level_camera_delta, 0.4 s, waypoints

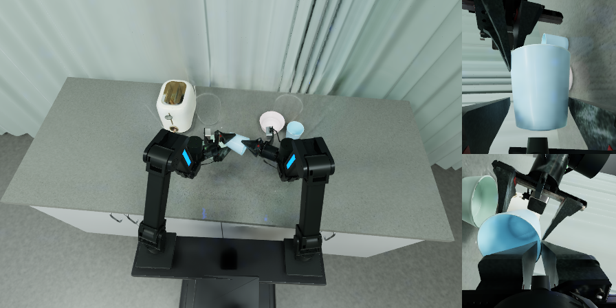R 57 888 549, -88 8 46, -16 -98 -14, 4. L 9 919 574, 84 17 51, -12 98 -13, 73. Camera 1072, 0 87 49, 100 0 0

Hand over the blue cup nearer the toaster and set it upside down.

R500499500500500500526 L499501502499499500476
